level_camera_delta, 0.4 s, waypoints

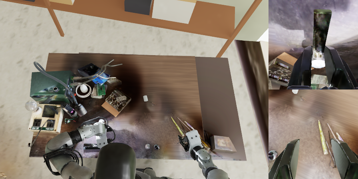R 253 1002 197, -29 61 73, 93 1 36, 43. L -151 1098 252, -4 97 25, -99 0 -16, 16. Camera 1145, 1 92 40, 100 -2 0

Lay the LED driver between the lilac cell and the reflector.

R500500500500500500501 L503493501500499499489
